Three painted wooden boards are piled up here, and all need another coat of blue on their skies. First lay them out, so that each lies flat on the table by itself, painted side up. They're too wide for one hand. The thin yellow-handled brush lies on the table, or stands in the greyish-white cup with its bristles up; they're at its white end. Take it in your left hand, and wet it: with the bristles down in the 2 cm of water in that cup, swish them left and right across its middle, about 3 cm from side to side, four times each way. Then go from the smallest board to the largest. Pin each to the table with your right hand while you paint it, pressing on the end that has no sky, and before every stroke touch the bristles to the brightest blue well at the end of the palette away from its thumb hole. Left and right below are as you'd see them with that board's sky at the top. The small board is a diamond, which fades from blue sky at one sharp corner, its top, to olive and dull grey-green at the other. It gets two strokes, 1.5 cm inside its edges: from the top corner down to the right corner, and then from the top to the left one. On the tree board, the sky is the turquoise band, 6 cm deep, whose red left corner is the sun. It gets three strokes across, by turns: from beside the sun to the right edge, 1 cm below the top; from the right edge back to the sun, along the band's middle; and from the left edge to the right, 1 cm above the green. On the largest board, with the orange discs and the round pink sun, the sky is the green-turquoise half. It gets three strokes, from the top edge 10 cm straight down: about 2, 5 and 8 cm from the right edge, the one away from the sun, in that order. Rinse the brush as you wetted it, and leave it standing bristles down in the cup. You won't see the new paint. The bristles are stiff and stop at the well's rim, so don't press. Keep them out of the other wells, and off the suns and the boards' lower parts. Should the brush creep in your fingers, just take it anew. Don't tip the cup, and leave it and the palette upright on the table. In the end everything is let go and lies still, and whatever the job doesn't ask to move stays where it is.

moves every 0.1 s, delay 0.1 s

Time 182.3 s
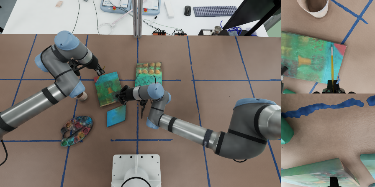C570 R469701316426566513483500401000 L448681349519597511449500586005

R501504499 L513504504
R501504499 L516503504
R501504499 L518502505
R501504499 L519502505
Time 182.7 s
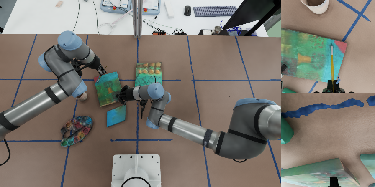C570 R469701316426566513483500401000 L451682350519597511449500586004

R501504499 L520502506
R501504499 L520502506
R501504499 L520501506
R501504499 L520501505
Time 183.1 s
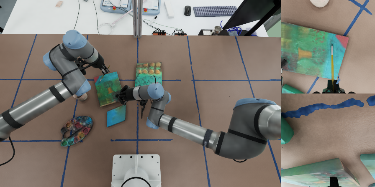C570 R469701316426566513483500401000 L456682351519597511449500586004

R501504499 L520501505
R501504499 L520501505
R501504499 L520502506
R501504499 L520502506
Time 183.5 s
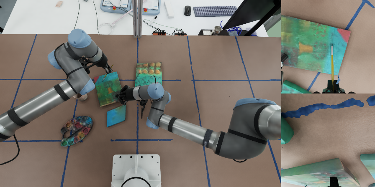C570 R469701316426566513483500401000 L460682353519597511449500586004

R501504499 L520502506
R501504499 L520502506
R501504499 L520501505
R501504499 L520501505
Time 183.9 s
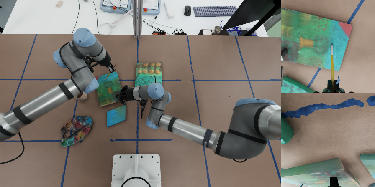C570 R469701316426566513483500401000 L465682355519597511449500586004

R501504499 L520501505
R501504499 L520501506
R501504499 L520501506
R501504499 L520501506
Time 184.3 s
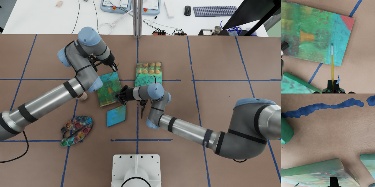C570 R469701316426566513483500401000 L469682356519597511449500586004

R501504499 L520501506
R501504499 L520501505
R501504499 L520501505
R501504499 L520501505
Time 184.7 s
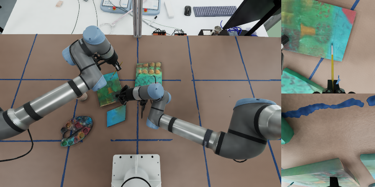C570 R469701316426566513483500401000 L474682358519597511449500586004

R501504499 L520501505
R501504499 L520501506
R501504499 L520501506
R501504499 L520501506
